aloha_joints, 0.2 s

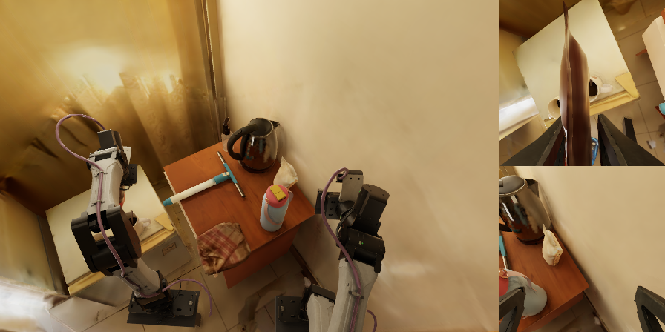R joints -18 50 59 -45 -17 -10, 273 -267 309, 82 3 -57, 2 -100 -2, 90. L joints 23 99 81 -52 -12 16, 351 417 175, 24 34 -91, 20 -93 -29, 25. Camera -96 -27 1000, 54 1 -84, 5 -100 2
[0.398, 1.721, 1.415, -0.900, -0.218, 0.271, 0.28, -0.315, 0.870, 1.021, -0.790, -0.290, -0.181, 1.00]

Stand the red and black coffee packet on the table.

[0.320, 1.626, 1.351, -0.900, -0.160, 0.354, 0.00, -0.315, 0.870, 1.021, -0.790, -0.290, -0.181, 1.00]
